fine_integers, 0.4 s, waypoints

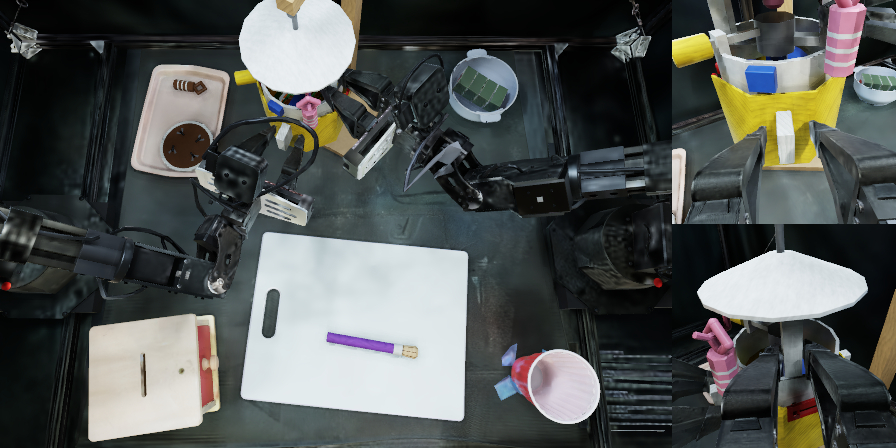R 176 0 266, 65 76 -1, 76 -65 1, 14. L 136 64 194, 91 -38 -17, -39 -92 -1, 33. Camera -117 2 721, 24 -2 -97, -1 -100 1
17633,-1,26566,-17125,-8006,-17044,1364,13624,6366,19365,21817,-4529,18489,3294

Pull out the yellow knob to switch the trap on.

17632,-1,26566,-17125,-8007,-17044,0,11037,7821,19835,21684,-4548,18569,3396
